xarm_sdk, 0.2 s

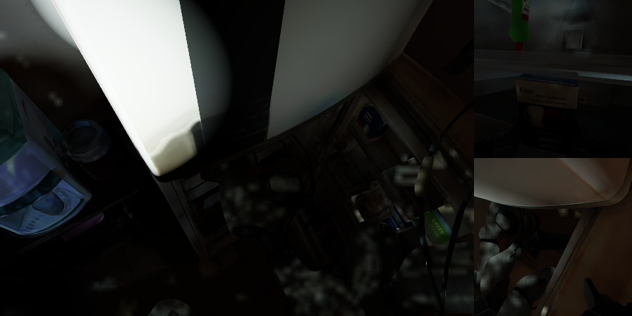R 276 -456 499, -14 64 -75, 42 -65 -63, 89. L 496 -57 342, 99 -13 -3, 13 99 -6, 59. Camera 16 62 906, 46 -16 -87, -33 -95 0
right.set_servo_cartesian([276.3, -456.1, 498.7, -140.0, -10.4, 24.3])
right.set_gripper_position(849)
left.set_servo_cartesian([496.4, -56.7, 341.5, -114.0, 86.0, -121.5])
left.set_gripper_position(565)

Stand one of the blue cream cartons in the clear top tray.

right.set_servo_cartesian([276.3, -456.1, 498.7, -140.0, -10.3, 24.2])
right.set_gripper_position(850)
left.set_servo_cartesian([494.2, -59.2, 337.3, -98.2, 86.0, -106.3])
left.set_gripper_position(188)
